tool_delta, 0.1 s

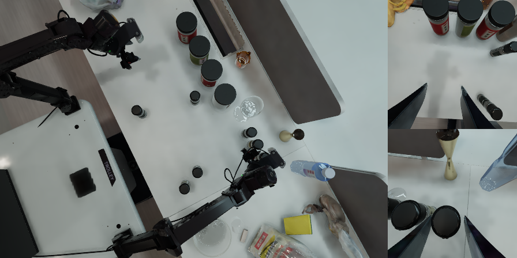R 269 858 -39, 54 74 40, 60 0 -80, 48. L -220 753 351, 44 87 22, 45 0 -89, 60. Camera 948, 0 100 9, 100 0 0

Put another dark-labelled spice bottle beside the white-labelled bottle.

R509497465501501499499 L500500500500500500501
